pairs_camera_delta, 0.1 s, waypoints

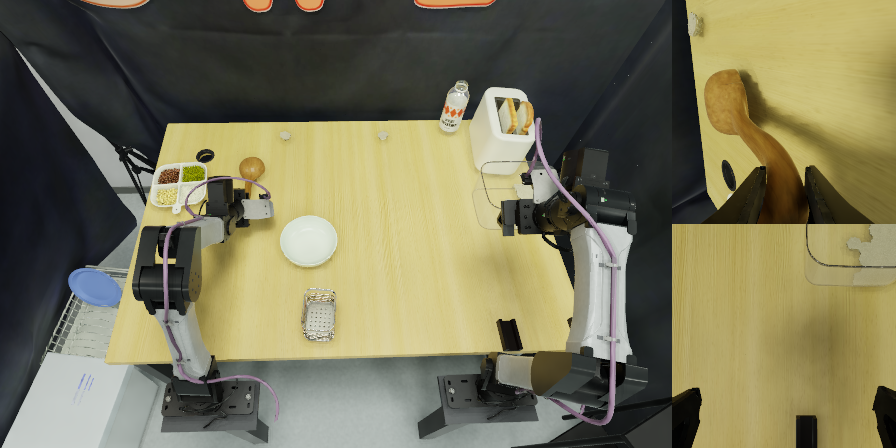R 385 -9 833, -3 5 100, 100 -3 3, 90. L -255 -65 1140, 11 -30 95, 6 95 29, 19. Camera 1002, 1 -53 -85

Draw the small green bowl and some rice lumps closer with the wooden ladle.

R: position x=+0 y=+0 z=+0 | L: position x=-4 y=+70 z=-52 rotation rx=-1.5 ry=-0.5 rz=-0.9 grip=-19
